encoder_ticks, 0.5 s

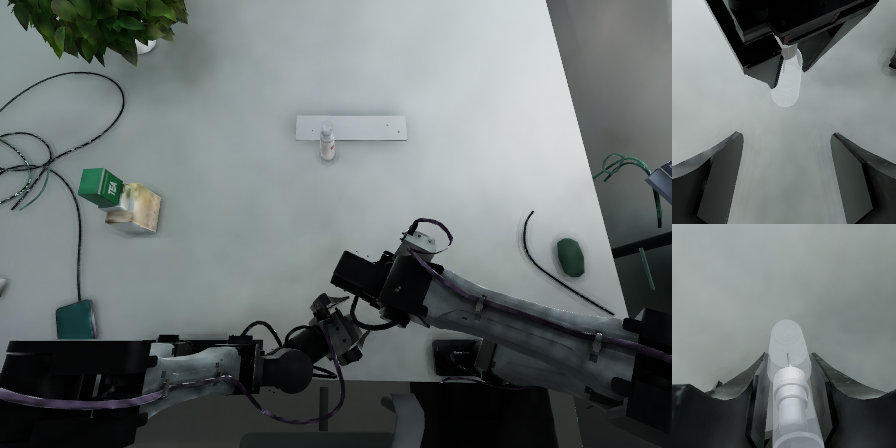R joints 64 84 53 -59 18 91, 120 -106 69, 27 -13 -95, -46 -89 -1, 31. L joints -90 93 18 56 -31 -10, 81 -46 65, 51 -81 -28, -85 -53 -1, 72. Camera 53 -6 729, 32 0 -95, 0 -100 0
2773,3009,2656,1376,2250,3088,31,1023,3110,2257,2685,1694,1939,72

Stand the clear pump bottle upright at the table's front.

2777,3025,2633,1404,2271,3096,54,1023,3110,2257,2684,1694,1939,72
